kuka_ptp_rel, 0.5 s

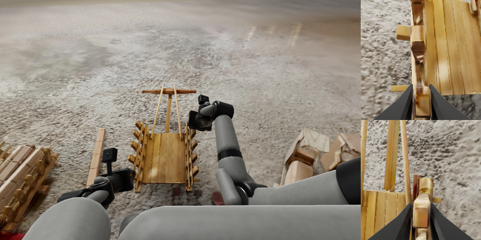R joints 3 -24 -2 -91 -2 65 -1, 599 5 182, 51 34 -79, 4 -93 -37, 21. L joints 47 32 24 -141 48 50 -4, 371 237 164, 66 -29 -69, -1 -93 37, 18. Torso joints 34. Base. Camera 64 60 770, 69 -1 -72, -1 -100 0

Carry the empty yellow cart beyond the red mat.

R: PTP_REL {A1 -6.88, A2 -3.20, A3 1.58, A4 23.84, A5 -3.50, A6 -11.64, A7 -3.67}
R: GRIP(0.0)
L: PTP_REL {A1 5.65, A2 -2.58, A3 2.92, A4 3.29, A5 -0.25, A6 -3.60, A7 0.70}
L: GRIP(0.0)
SET_base({forward 0.0, left 0.0, turn_left 0.17})
